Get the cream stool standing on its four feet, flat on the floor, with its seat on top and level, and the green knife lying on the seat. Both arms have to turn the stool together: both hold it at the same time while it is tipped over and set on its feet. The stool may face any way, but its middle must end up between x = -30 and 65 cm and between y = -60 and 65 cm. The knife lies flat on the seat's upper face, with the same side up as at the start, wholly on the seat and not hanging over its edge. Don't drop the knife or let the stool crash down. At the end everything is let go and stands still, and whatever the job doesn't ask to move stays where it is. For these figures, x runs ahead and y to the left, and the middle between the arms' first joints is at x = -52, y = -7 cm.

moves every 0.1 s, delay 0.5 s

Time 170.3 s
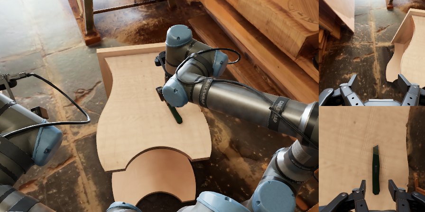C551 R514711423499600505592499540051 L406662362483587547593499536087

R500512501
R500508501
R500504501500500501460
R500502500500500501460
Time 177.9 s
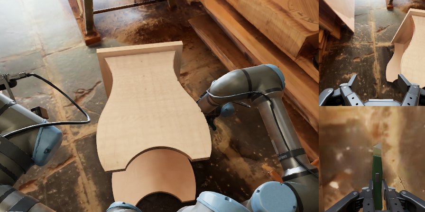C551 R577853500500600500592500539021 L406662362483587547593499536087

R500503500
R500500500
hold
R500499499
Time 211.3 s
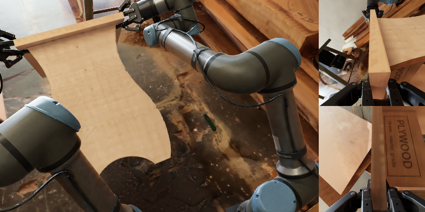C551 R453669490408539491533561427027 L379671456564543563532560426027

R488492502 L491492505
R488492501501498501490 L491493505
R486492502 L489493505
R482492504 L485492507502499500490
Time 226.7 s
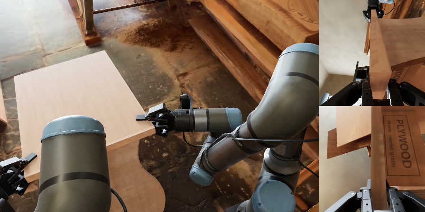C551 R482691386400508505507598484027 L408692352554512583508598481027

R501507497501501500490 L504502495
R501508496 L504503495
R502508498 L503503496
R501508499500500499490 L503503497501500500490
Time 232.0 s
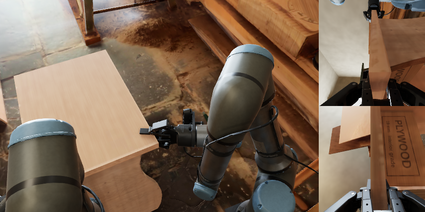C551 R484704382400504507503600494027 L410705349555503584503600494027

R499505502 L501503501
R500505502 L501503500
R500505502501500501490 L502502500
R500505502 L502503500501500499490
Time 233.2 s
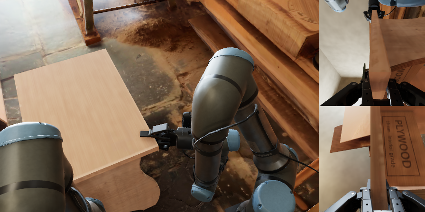C551 R483709383400501507501600498027 L410709349555501584501600498027

R501503500 L502501498
R501503499 L503501498
R500503499501500500490 L503501499
R500503499 L503501499
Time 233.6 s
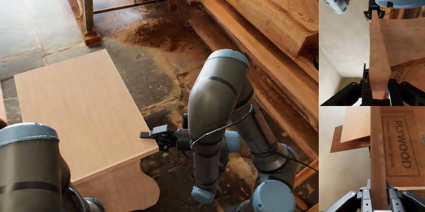C551 R484710383400501508501600499027 L410710349555500584501600499027

R500503499 L503501499
R501503499 L503500498501500499490
R501502499 L503500498
L503499499
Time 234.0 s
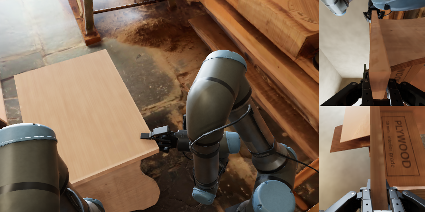C551 R484710382400501508501600499027 L411711348555500583501600499027

L502499499
L502499499
L502499499
L502498500
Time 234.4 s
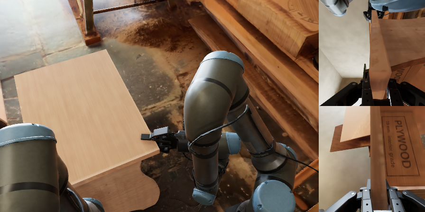C551 R484711382400501507501600500027 L411711348555500584500600500027

L502498500
L502498500
L502498500
L502498500
L502498500
L502498500
L502498500
R500501501 L502499500
R500502501 L502499500
R500502501 L502500500
R500503501 L502500500
R500502501500500500536 L502500500501500499536
R500502501500500500536 L502499500501500499536
R500501501500500500536 L502499500501500499536
R500502501500501500526 L501500499500501500527
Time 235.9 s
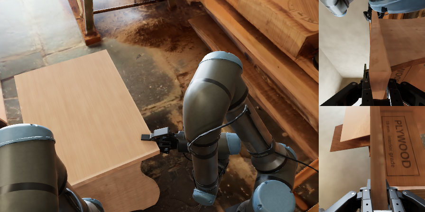C551 R484711381400501507501600500027 L411712348555500584500600500027

R500501501500501500514 L501500499500501500515
hold
hold
hold
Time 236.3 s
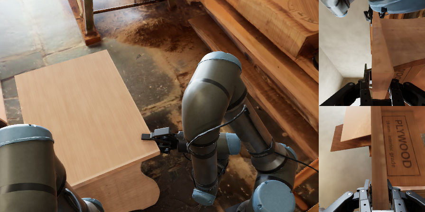C551 R484712381400500507500600500049 L411712348555499584501600500048

hold
hold
hold
hold
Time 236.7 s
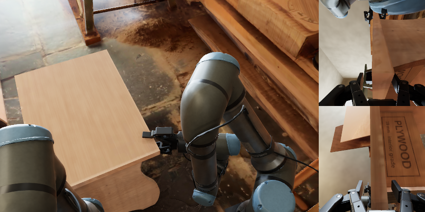C551 R484712382400500508500600500063 L411712348555499583501600500063

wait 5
R503500504 L496500499
R506500509 L493500498
R511500518 L487500495
R513500522 L484500494
R518503533500499497500 L478500491
R521506540501498494500 L475500491
R525514555502497487500 L473500490
R526521561503495481500 L473500490
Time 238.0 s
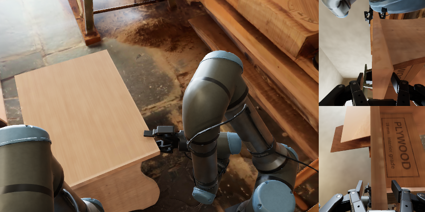C551 R486712384400500508500600500063 L409712347555499583501600500063

R527525567504495478500 L478500491500499500524
R526524564504494478500 L482500493500499500524
R516515542503497486500 L491500496500500500524
R518516542503496485500 L493500497500500500511
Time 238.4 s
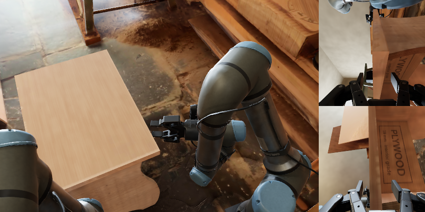C551 R493714398400508506508600501063 L401712344555499583501600500063

R523522549503496482500 L495500498
R533530563504494477488 L496500499
R535533560504494478488 L498500499
R538536556504495478489
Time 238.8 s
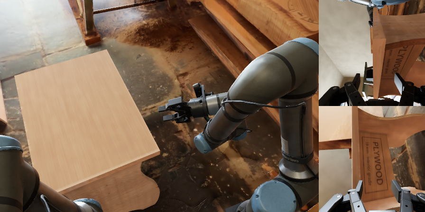C551 R502723421406533500533594507063 L394712341555499584501600500087

R540537553504495479500
R542541550503495479500
R543542548503495479500
R545544546503495479500
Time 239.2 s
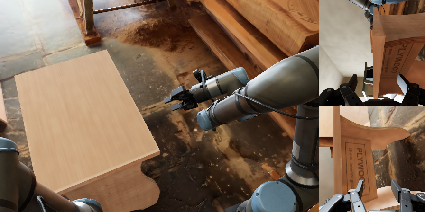C551 R512733439417555497555583513051 L393712341555499583501600500087

R546545544503495480500
R547546541502495481500
R548546539503496481500
R549547538503496481500
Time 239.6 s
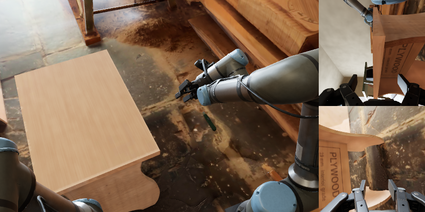C551 R526747458435576495573565521051 L393712340555499584501600500087

R549548538503496481500
R548548538502496481500
R548547537502496481500
R545551535502496483500
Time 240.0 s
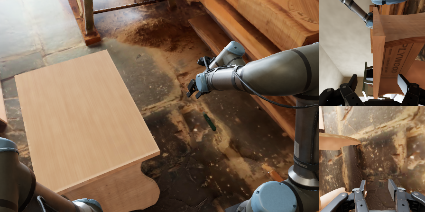C551 R543763474456590495586543528051 L393712340555499584501600500087

R543555532502496484500
R534564526502497487500
R528568521502497489500
R517573513501498494500
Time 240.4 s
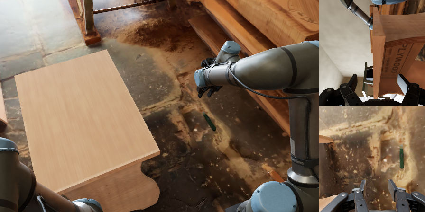C551 R561779488479598497592520534051 L393712340555499584501600500087

R511574508500499496500
R504568502
R502560500
R500546499
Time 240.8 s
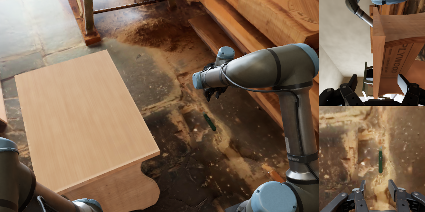C551 R574801498497600500592503539051 L393712340555499584501600500087

R500538500
R500525500
R500519500
R501509499
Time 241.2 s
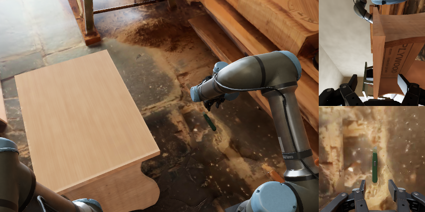C551 R576825500500600500592500540051 L393712340555499584501600500087

R501505499
R500502499
hold
hold
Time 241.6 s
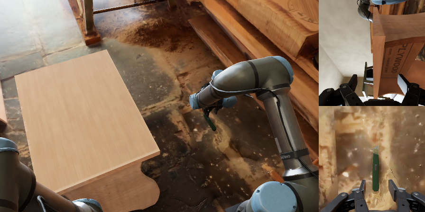C551 R576836500500600500592500540051 L393712340555499584501600500087

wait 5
R501506500
R501511500
R501520500
R500523501500501501500
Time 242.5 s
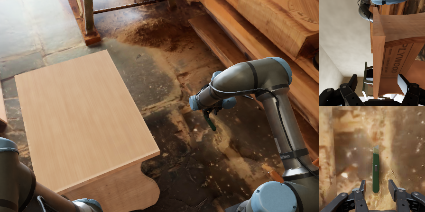C551 R576837500500600500592500540051 L393712340555499584501600500087

R500526501
R501526500
R501523500
R501519500
R500512500
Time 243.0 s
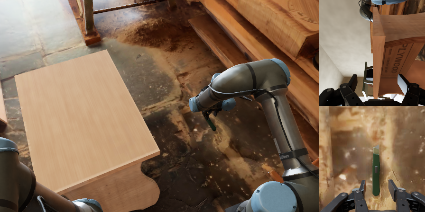C551 R576843500500600500592500540051 L393712340555499584501600500087

R501509500
R500504500500500500460
R500502500500500500460
R500500500500500500460
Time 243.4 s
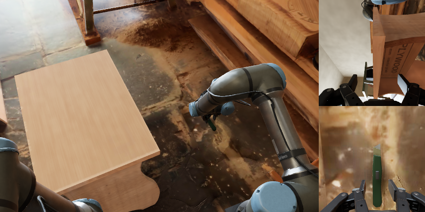C551 R577852500499600500592501539051 L393712340555499584501600500087

R501500499500500500466
R501500499500500500480
R500500499500500500480
R500500499499500500480
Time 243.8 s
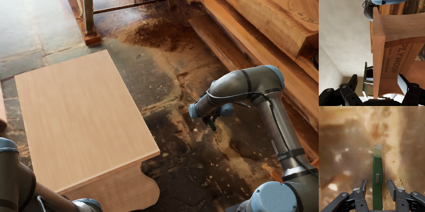C551 R577853500499600500592501539034 L393712340555499584501600500087

hold
hold
hold
hold
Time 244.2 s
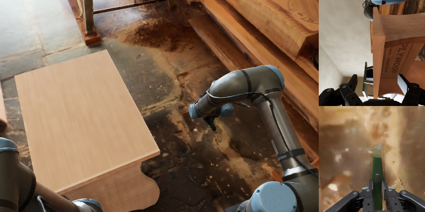C551 R577853500499600500592500539021 L393712340555499584501600500087

hold
hold
hold
hold
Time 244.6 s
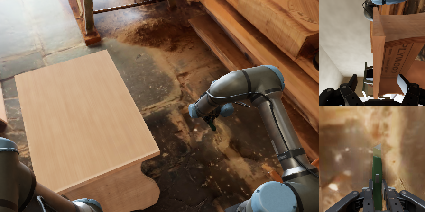C551 R577853500499600499592501539021 L393712340555499584501600500087

R501491500
R501483500
R500466501
R498455502
R494438499
R490429497
R483423493
R479425491
R472428486
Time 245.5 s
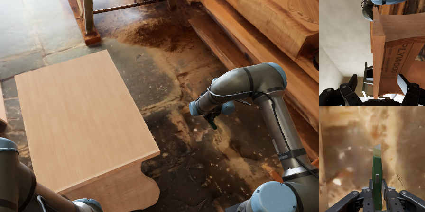C551 R577842500500600499592501539021 L393712340555499584501600500087

R469430484
R464433482
R462434481
R460435479
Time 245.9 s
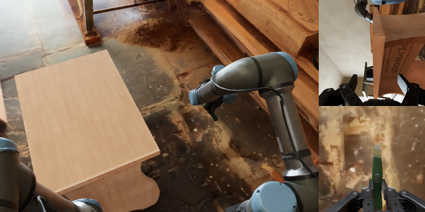C551 R572819497500600499592501539021 L393712340555499584501600500087

R461435479
R461436479
R461436479
R460436478
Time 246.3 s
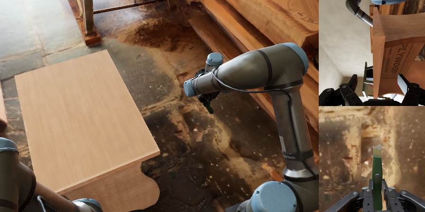C551 R560795490500600499592501539021 L393712340555499584501600500087

R460436478
R460436479
R460435480
R460435480
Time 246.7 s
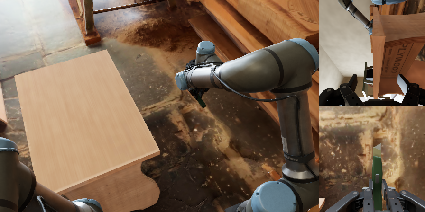C551 R546772482500600499592501539021 L393712340555499584501600500087

R460435479
R460435479
R460435478
R459436478
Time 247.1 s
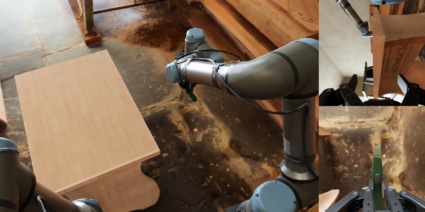C551 R530746473500600499592501539021 L393712340555499584501600500087

R458437477
R455440475
R453443474
R449448471
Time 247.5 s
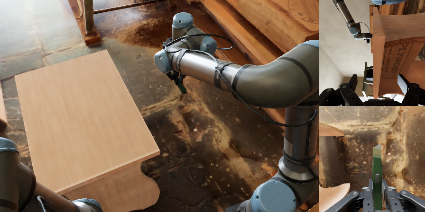C551 R518726466500600499592501539021 L393712340555499584501600500087

R446452470
R442459467
R439465466
R436479464
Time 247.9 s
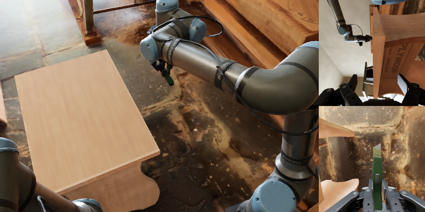C551 R502705457500600499592500539021 L393712340555499584501600500087

R434487463
R434498462
R434502462
R434508462
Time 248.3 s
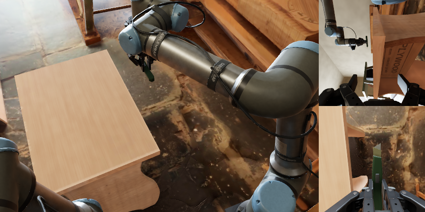C551 R482690446500600499592501539021 L393712340555499584501600500087

R434510463
R447522470500500499490
R461532478
R480536489
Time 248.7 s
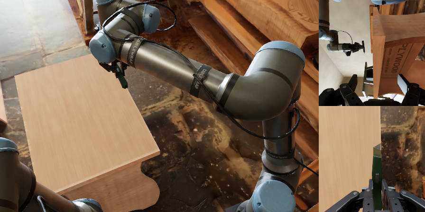C551 R458687432500600499592501539021 L393712340555499584501600500087

R490533494
R498524499
R499517499
R499507500
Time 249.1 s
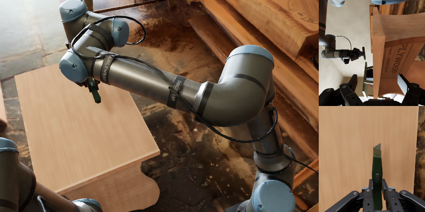C551 R437696420501600499592500539021 L393712340555499584501600500087

R499503500
hold
hold
hold
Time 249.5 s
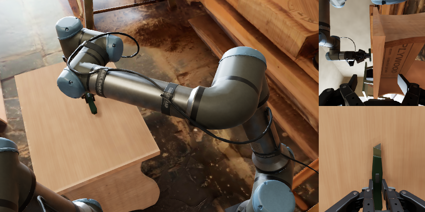C551 R436704419501600499592500539021 L393712340555499584501600500087

R500501500
R500502500
R500503500
R500502500
R500503499
R500503500
R500504500
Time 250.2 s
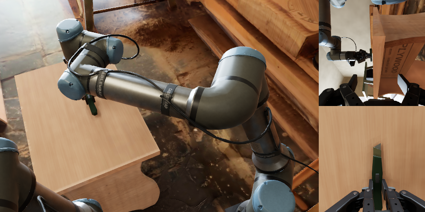C551 R436705419501600499592500539021 L393712340555499584501600500087

R500503500
R500503500
R500503500
R500503500
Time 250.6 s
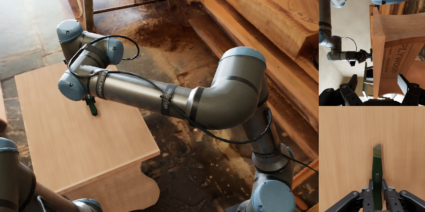C551 R436706419501600499592500539021 L393712340555499584501600500087

R500503500
R500503500
R500504500
R501504500
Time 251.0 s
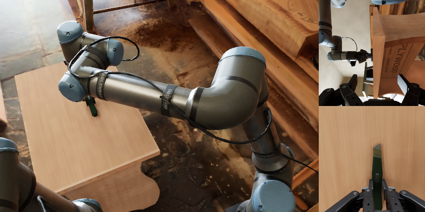C551 R436707419500600499592500539021 L393712340555499584501600500087

R500500500
hold
R500499500
hold
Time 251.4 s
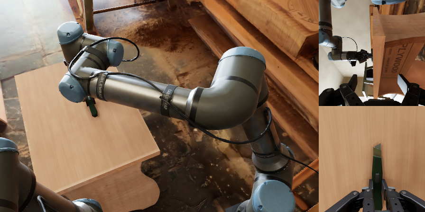C551 R436707419500600500592500539021 L393712340555499584501600500087

hold
hold
hold
R500500500500500501530
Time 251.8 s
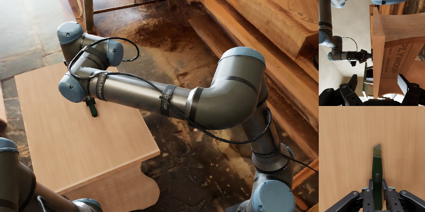C551 R436707419501600499592500539021 L393712340555499584501600500087

R500499500500500501530
R500499500500500500530
R500497500500500500521
R500491500500500500509
R500488500
R500475500
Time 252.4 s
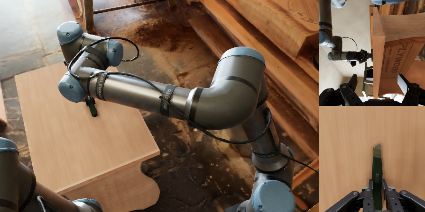C551 R435707419500600499592500539030 L393712340555499584501600500087

R500467500
R500460500
R500459500
R500466500
